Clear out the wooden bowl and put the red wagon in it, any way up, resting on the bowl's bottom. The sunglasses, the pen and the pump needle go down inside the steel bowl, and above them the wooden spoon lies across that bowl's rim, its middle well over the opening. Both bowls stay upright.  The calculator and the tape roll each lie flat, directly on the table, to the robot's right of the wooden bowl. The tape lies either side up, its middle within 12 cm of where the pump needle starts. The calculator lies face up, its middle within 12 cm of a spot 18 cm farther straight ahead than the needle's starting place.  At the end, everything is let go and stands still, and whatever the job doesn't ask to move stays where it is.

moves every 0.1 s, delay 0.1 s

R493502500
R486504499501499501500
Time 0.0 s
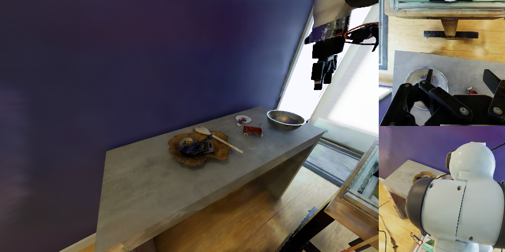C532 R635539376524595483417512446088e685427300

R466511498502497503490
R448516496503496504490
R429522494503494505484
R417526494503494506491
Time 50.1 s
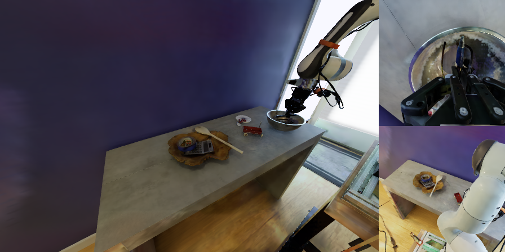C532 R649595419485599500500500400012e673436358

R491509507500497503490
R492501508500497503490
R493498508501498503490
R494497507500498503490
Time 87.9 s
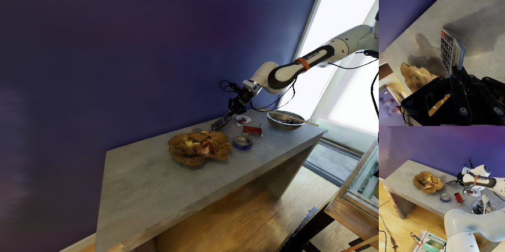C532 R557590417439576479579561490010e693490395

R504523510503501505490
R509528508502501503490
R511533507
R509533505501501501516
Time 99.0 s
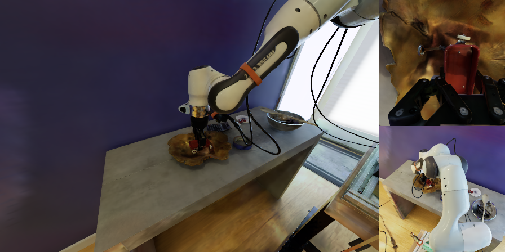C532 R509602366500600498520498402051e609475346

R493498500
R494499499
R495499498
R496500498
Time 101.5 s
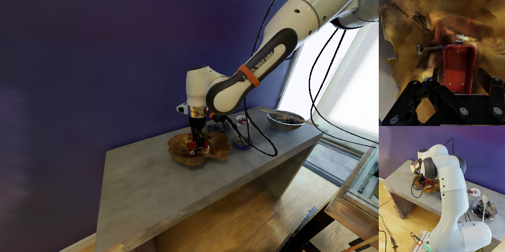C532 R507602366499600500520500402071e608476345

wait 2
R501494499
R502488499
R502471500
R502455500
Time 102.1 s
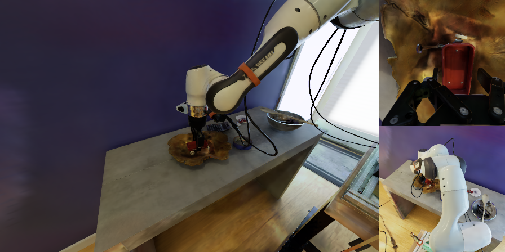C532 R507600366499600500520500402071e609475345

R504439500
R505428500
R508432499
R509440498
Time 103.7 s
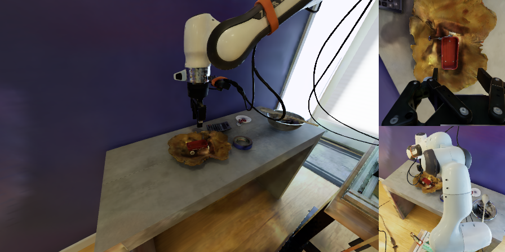C532 R508569366500600499520500402071e617459342

hold
R498501500
R498501501
R498501501
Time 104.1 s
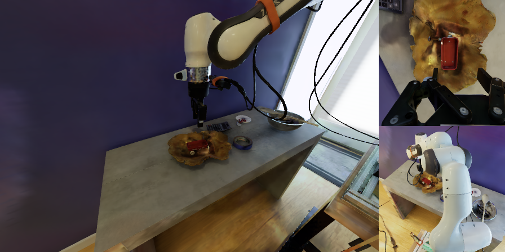C532 R508569366500600500521500402071e617459342

R498501501
hold
hold
hold
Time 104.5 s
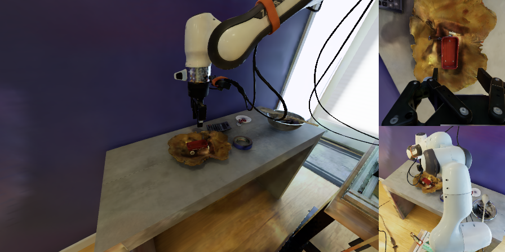C532 R508569366499600500521500402071e617459342

hold
hold
hold
hold
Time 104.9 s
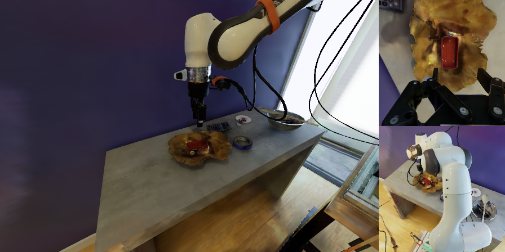C532 R508569366499600500521500402071e617459342

hold
hold
hold
hold
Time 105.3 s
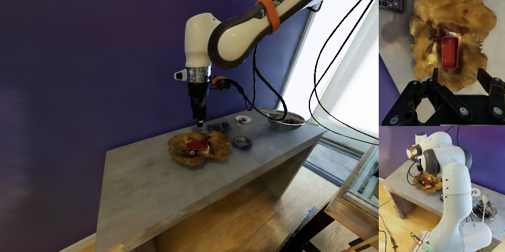C532 R508569366499600500521500402071e617459342

hold
hold
hold
hold
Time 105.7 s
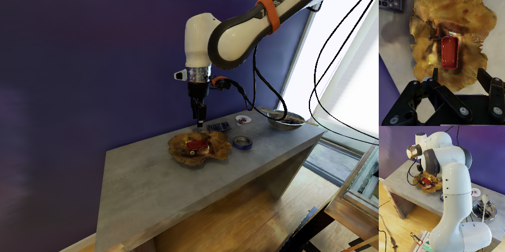C532 R508569366499600500521500402071e617459342

done
